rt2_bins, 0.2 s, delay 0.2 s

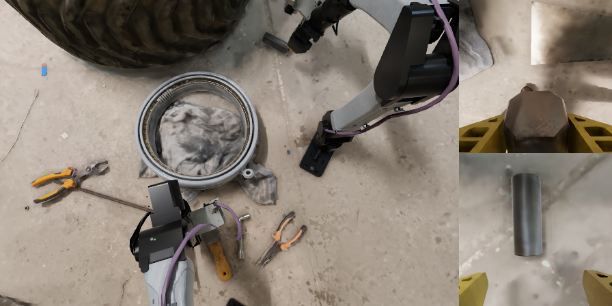R 221 -525 85, 40 -1 -92, -2 -100 0, 73. L 229 94 75, 8 1 -100, -81 59 -6, 41. Camera 158 -4 723, 10 -18 -98, -87 -50 0

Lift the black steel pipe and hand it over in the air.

0 128 128 128 128 128 128 56 128 128 128 128 128 128 255
